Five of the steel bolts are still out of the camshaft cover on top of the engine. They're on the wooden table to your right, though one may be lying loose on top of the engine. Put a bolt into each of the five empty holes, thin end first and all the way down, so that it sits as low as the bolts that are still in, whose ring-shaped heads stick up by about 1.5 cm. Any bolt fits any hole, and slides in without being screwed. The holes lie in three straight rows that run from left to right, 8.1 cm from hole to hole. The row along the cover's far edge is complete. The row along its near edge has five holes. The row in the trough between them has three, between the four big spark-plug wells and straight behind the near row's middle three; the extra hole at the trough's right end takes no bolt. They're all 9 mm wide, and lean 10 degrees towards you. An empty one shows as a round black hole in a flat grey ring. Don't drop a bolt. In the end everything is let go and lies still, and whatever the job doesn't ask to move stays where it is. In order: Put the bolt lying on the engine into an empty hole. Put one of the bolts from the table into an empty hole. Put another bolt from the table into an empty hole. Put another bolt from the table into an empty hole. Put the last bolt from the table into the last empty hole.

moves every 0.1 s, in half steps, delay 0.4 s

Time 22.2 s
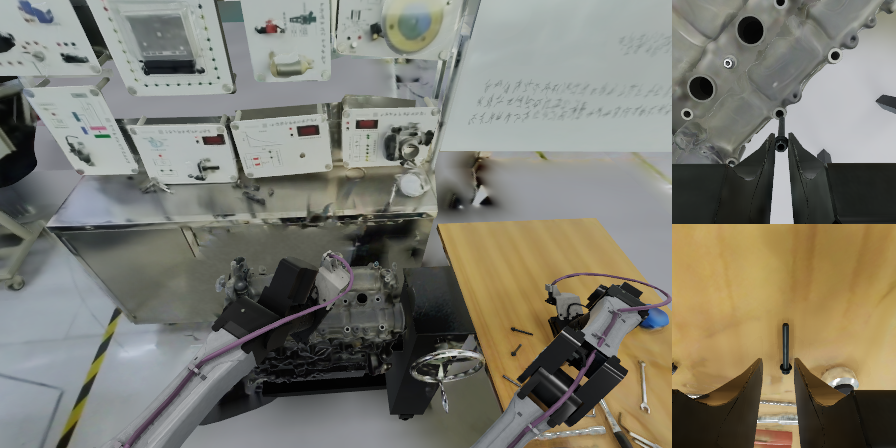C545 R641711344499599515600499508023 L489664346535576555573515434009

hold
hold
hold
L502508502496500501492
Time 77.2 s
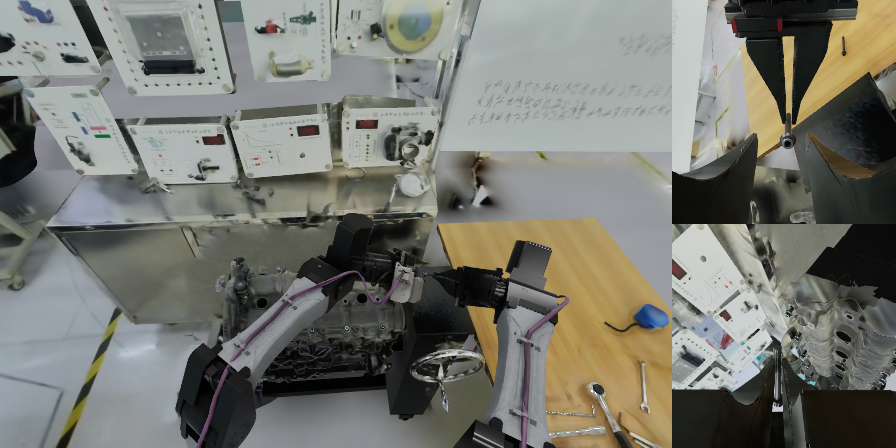C545 R556653367472565571483570430005 L550646363597523501484572433036

L511504485
L512504487
L510504488
L505504495
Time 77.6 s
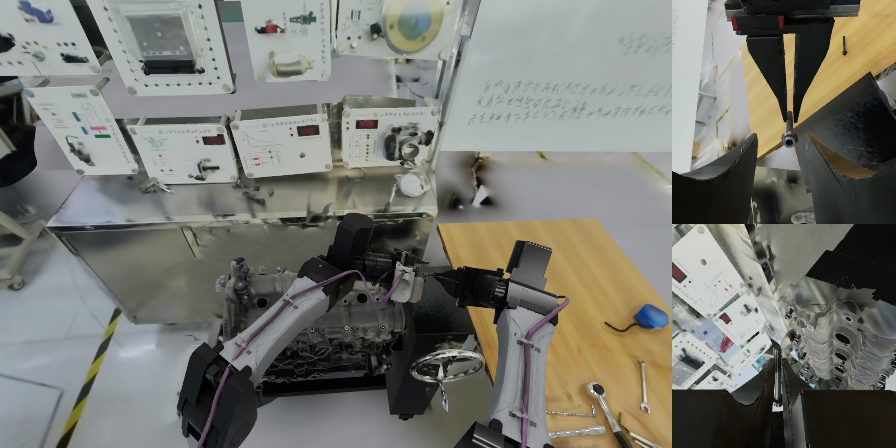C545 R557653367473565571483569430005 L550646364597523501484572433036

L502504498
hold
hold
hold
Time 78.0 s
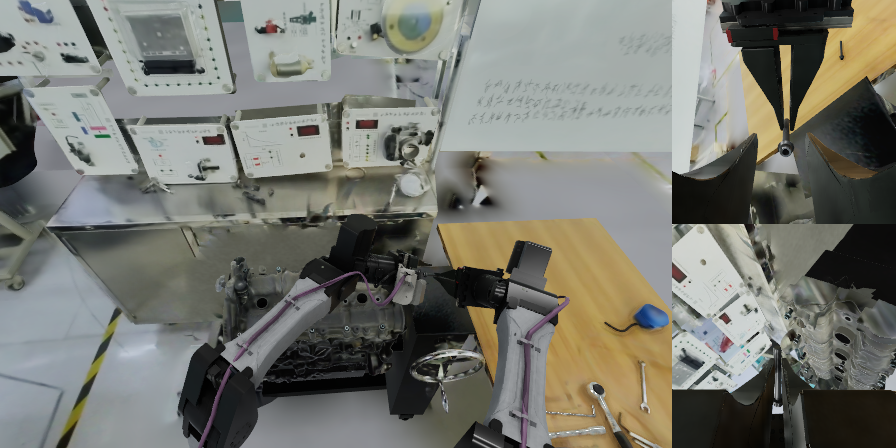C545 R557653367473565571483569430005 L551647362597522499483572433036

hold
L500502500498500500464
L500502500498500500464
L500502500498500500484
L500500502500500500491
L500500502500500500491
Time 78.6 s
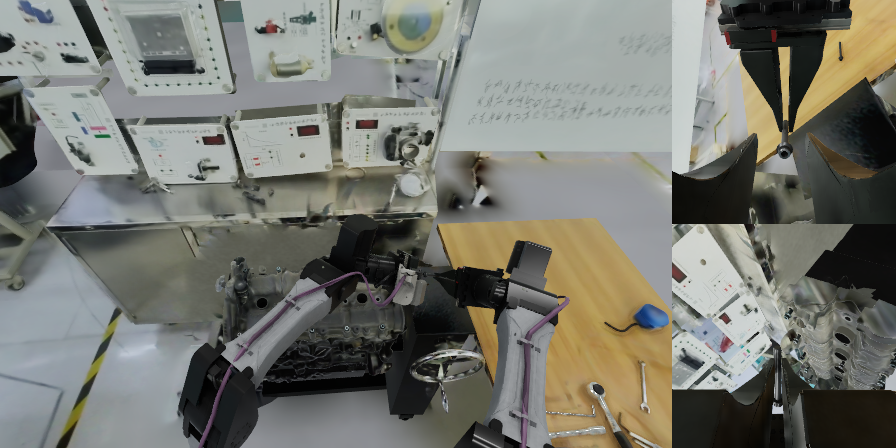C545 R557653367473565571483569430005 L551647362597522498482572433036

L498498502502500500491
L500498502
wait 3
R498498500502498500520
R498498500502498500520
R498498500502498500515
L498496500
L498494500
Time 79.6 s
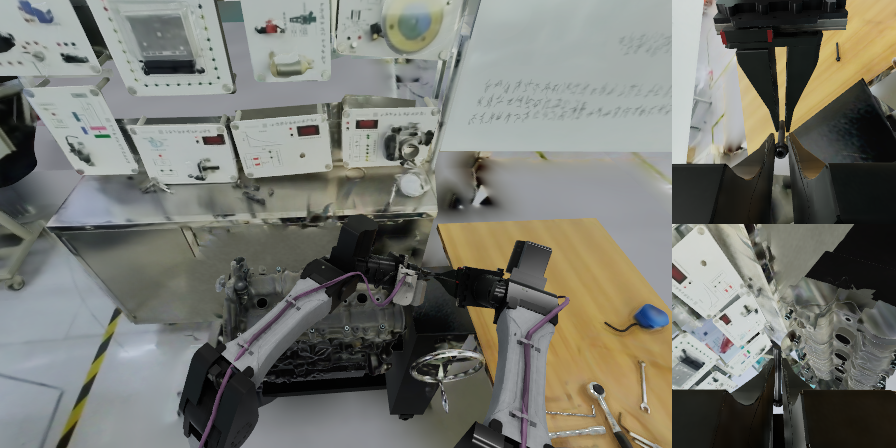C545 R557653367473565571483569430007 L552647362597523498482571432010

L498494500
R517498492498502500500 L484486493498496500491
R533496482496504499500 L469478488495492503491
R556508486490506492500 L456476485489482506491
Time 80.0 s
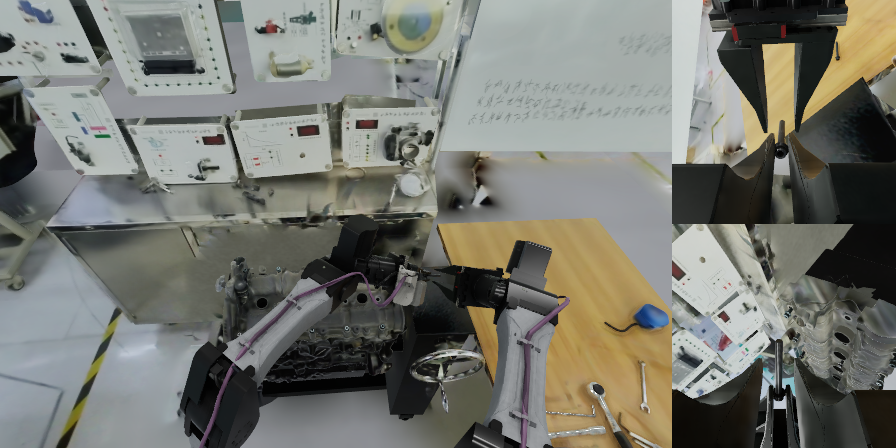C545 R556653366473565571484570430023 L552648362597523498481571433010

R583518494486510485500 L449470481486476509491
R586534501482510482500 L445466483486472509491
R593554504475512479500 L444476490484470510491
R597560505472514477500 L443494494480468513491
R599560505472516475500 L442508496478466513491
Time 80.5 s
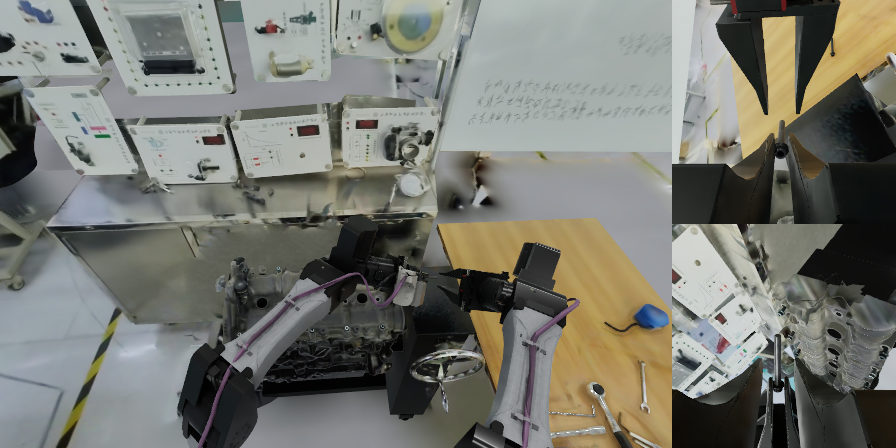C545 R559653363473568569484567428023 L550648361597526500481569430010

R601564502470516476500 L441510501478466513491
R603566502470516476500 L439508501478464513491
R602564500470516476500 L439506501480464513491
R602566498468518476500 L437506504480464513491
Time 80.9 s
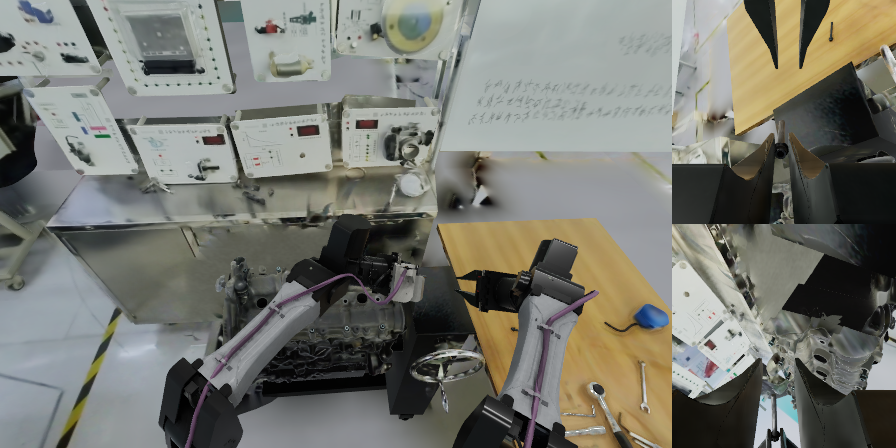C545 R570658364481576562486560421023 L544645360594532510487563423010

R604568498468518476500 L435508504480464513491
R602568496468518476500 L436508506482464512491
R603570494466518477500 L436506506482464512491
R603570492466518477500 L436504506482464512491
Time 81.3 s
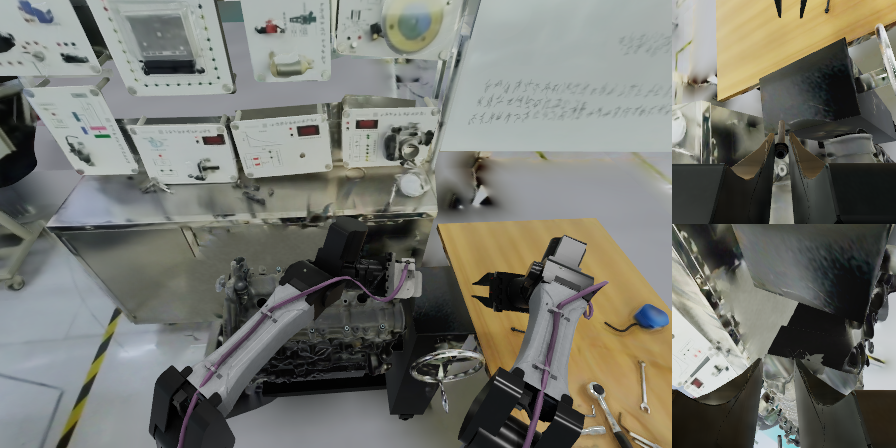C545 R582666365492585552487551415023 L538648360589540519494554416010

R603568492466518477500 L438500506484464510491
R602570488466520477500 L439492509486464509491
R604572487466520477500 L439488509486464509491
R601570486466520477500 L441482511490464508491
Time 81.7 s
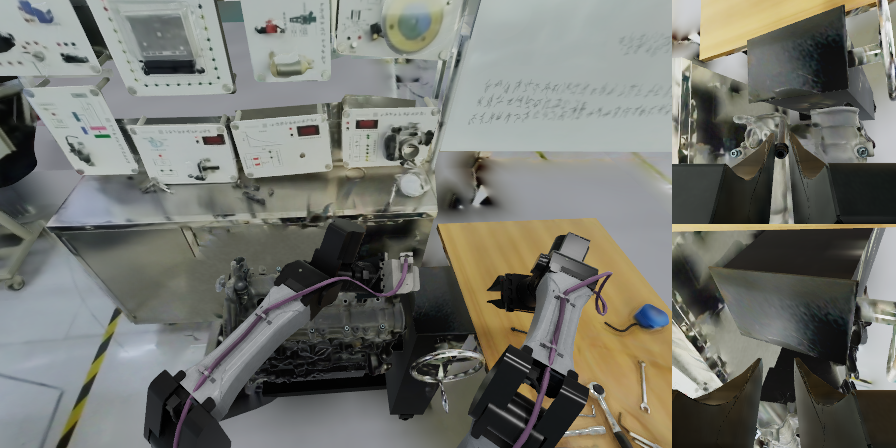C545 R594674366503591541487541410023 L532652360582550527502545411010

R601572484464520477500 L443486512490464508491
R601574484464520477500 L443496511488462509491
R600572482464518477500 L444498514488464509491
R598578480464520477500 L446506516486462509491
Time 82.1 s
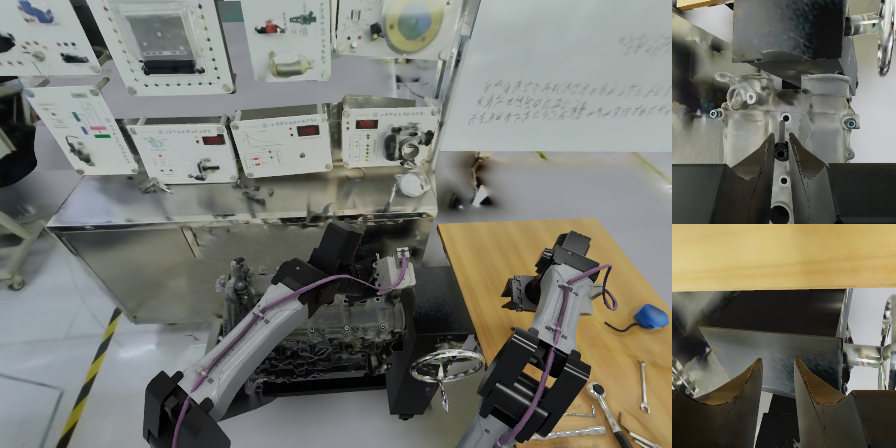C545 R604682367513595529485531406023 L526656361574560531510537407010

R594580479464520475500 L451510517484464510491
R587578477466520477500 L455522518484466512491
R568560475473518481500 L463524516486472509491
R554556476478516484500 L467528518490476508491
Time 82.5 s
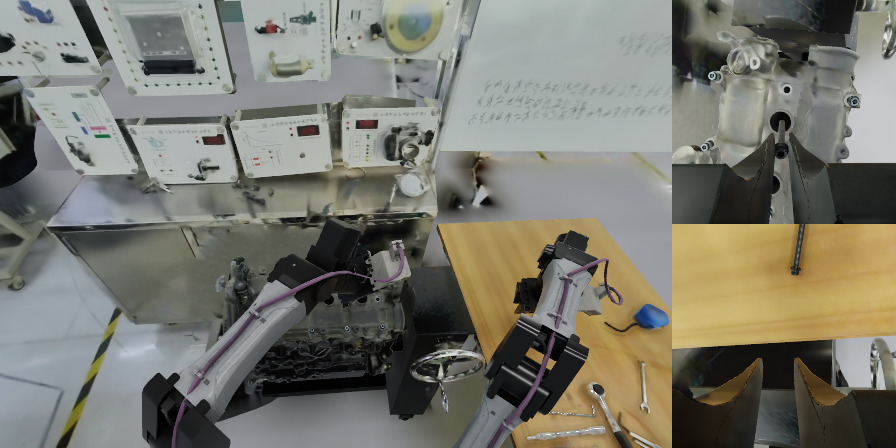C545 R617692369524596513482518403023 L519657361564567538523531408010

R544552478480516486500 L471526517491480506491
R539554481483514487500 L473524516493482506491
R535556482483514489500 L474526514493484504491
R531550483485512489500 L476524511493484504491
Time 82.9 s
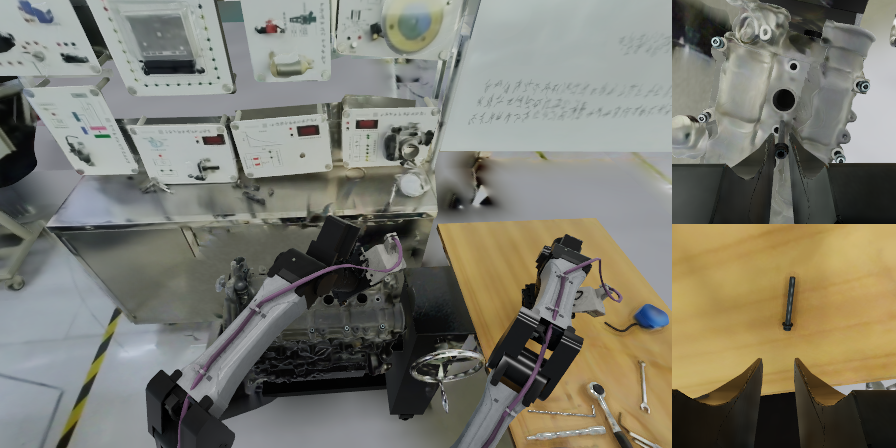C545 R625701368532595500479507402023 L515659363555573541532527409010

R527546484486512491500 L475524510493486504491
R525544484488512490500 L477526509493486506491
R525546484488512492500 L477528509493488506491
R523546485488510492500 L477530509491488506491
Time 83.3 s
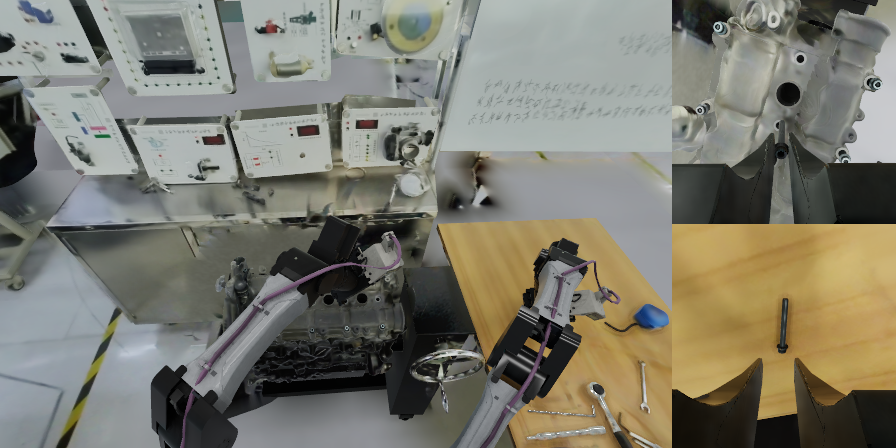C545 R628705367536593495477503403023 L513661364552574542537525410010

R521548483486510493500 L477528507493488504491
R519544484487510495500 L479524507493490504491
R517538482489508496500 L480518504495490503491
R515532486491508496500 L482518502495492503491
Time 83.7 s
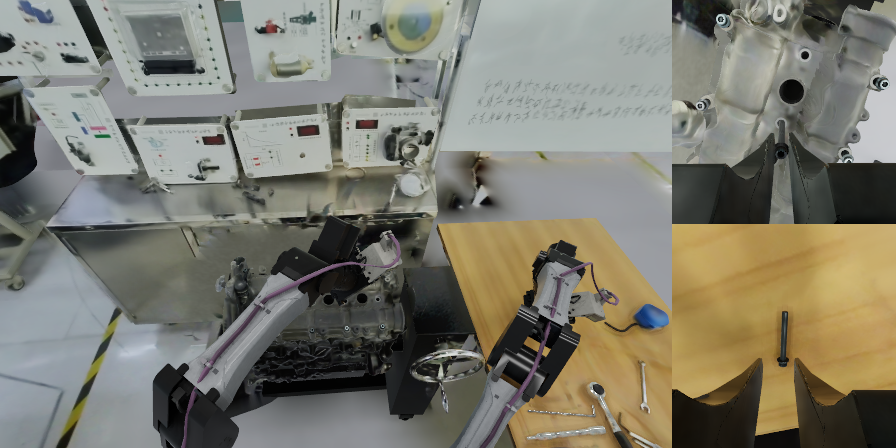C545 R630708367538592492475502403023 L512663365550575543539525411010

R515526486491508496500 L482518502495492503491
R515526486491508496500 L482518502495492503491
R515526486491508496500 L484518501495494503491
R512524487493506495500 L487516499495496503491
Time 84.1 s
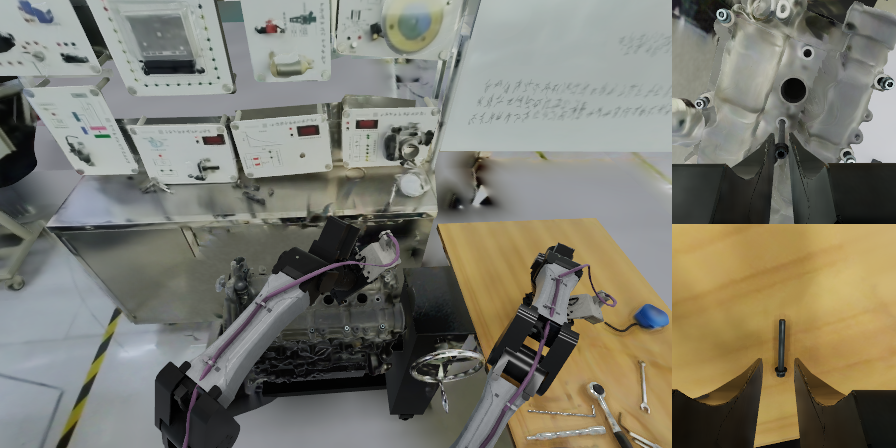C545 R631710367538592490474501403023 L512664366549576543540524412010

R508512490495504497500 L493512497
R507504492 L497510497
R503504495 L499508496
R500504498 L500506498
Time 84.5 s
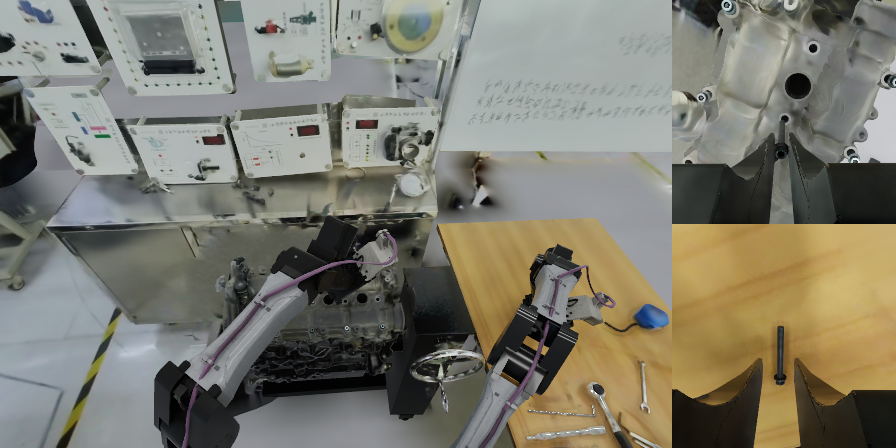C545 R631712366539591487472499404023 L510664366547577544542524413010

R498504500
R498504498
R498504498
R498504498
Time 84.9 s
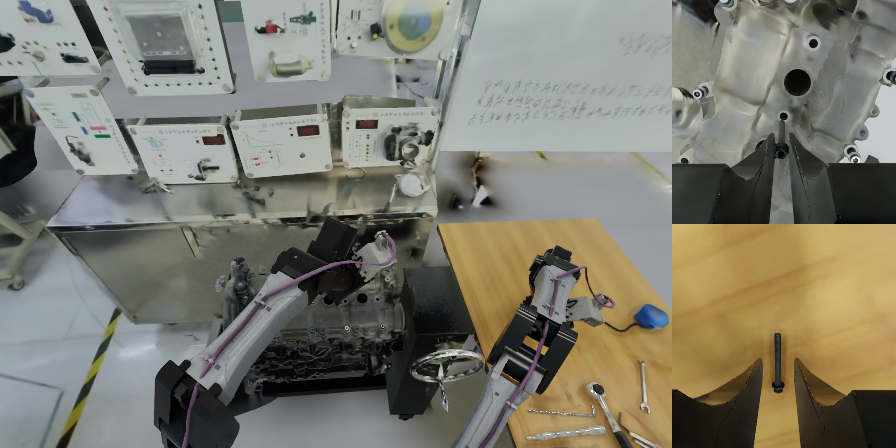C545 R632713365540590486471498404023 L510666366546577543543523413010

hold
R498504498
R498504498
R498504498
R498502498
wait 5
L500504502
L501510506498500500491
L501510506
L501514506
L500510508498500500491
L499506506
L502510508498500500491
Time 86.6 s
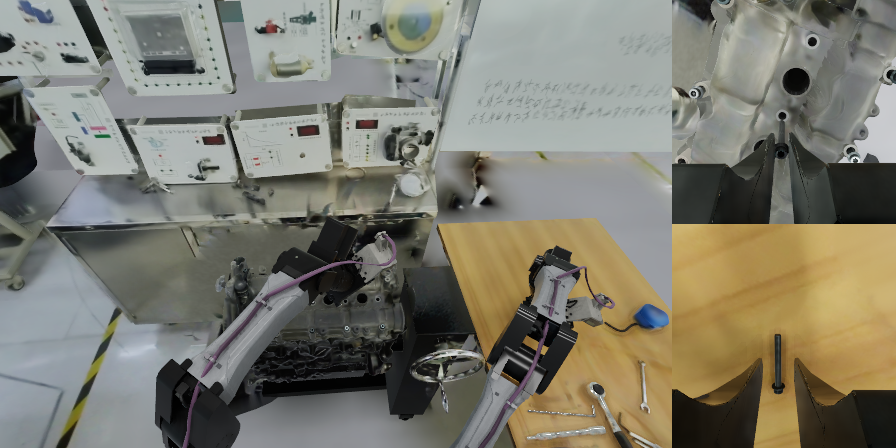C545 R632713366540590486471498404023 L510667366546578542543522412010

L503510505
L503506505
L501500504
L501498504
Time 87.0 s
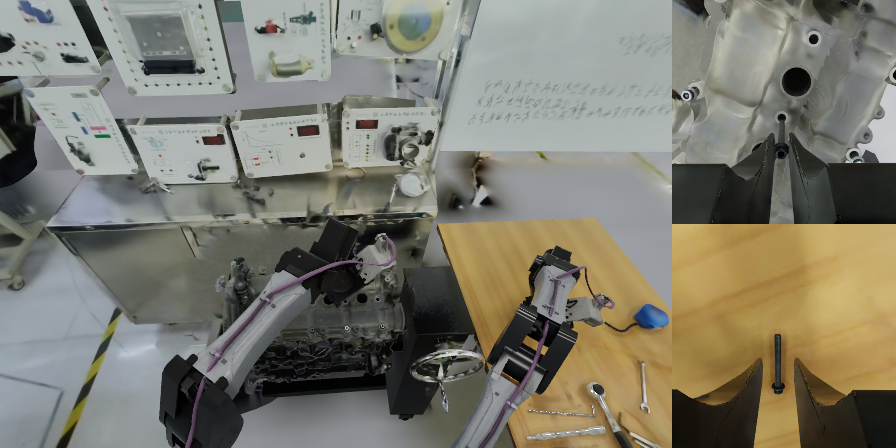C545 R632713366540590486471498404023 L509669367545579541543521412010

L503500503
L503498503
L503498503
hold
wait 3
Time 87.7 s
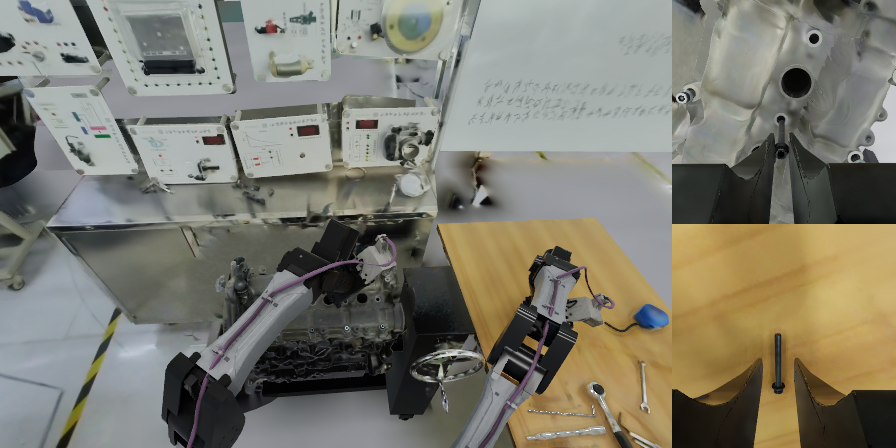C545 R632713366540591486471498404023 L510671367544580540543521412010

hold
L500504498498500500491
L498508498
L498510500497500503491
L498512500
L500514500
L500508498
L500510498497500503491
L502514500
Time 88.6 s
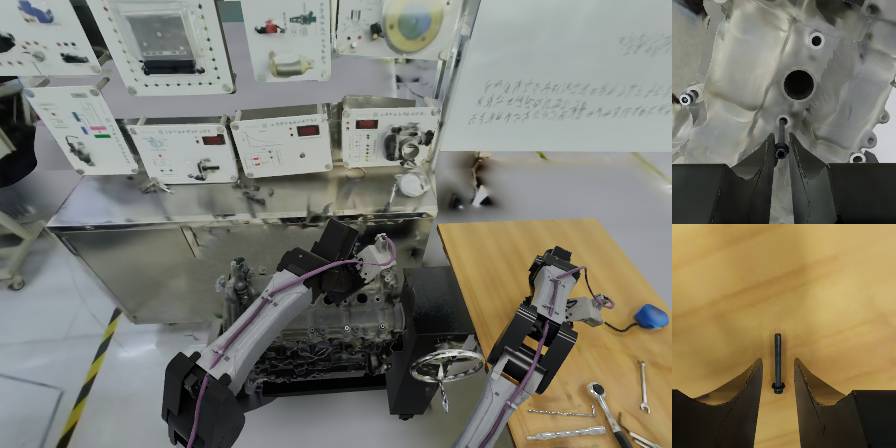C545 R632713366540591486471498404023 L510671368545580541543521412010

L502516500
L502510498
hold
hold
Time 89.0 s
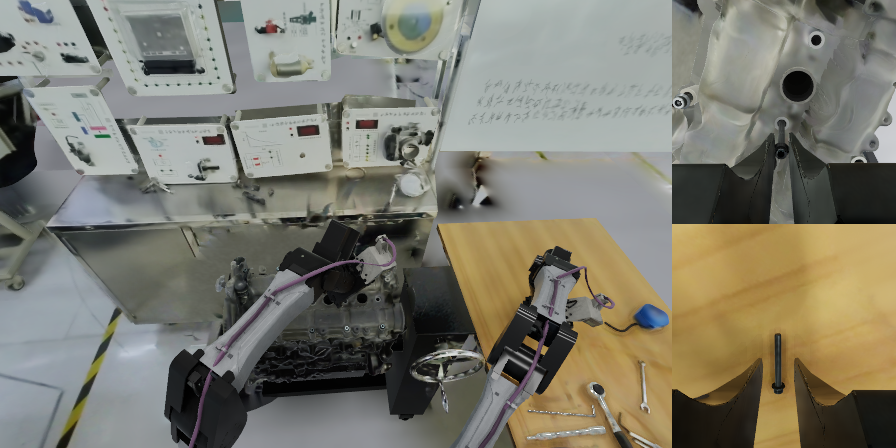C545 R632713366540591486471498404023 L510672368544580540543520412010

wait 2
R498506500 L500506498498500502491
R497512503 L500510500
R496514501 L500512500
R498516500 L500516502497500503491
R498520500 L498520502495500503491
R498518500 L499518504
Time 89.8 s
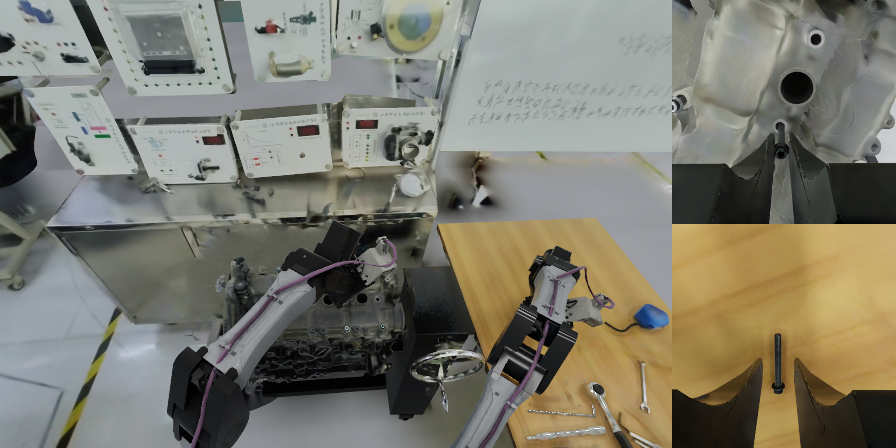C545 R632713365540591486471498404023 L510674368543581539543519412010

R498518500 L501516504
R500518500 L500514502497500503491
R500518500 L500510502
R498514500 L500510502
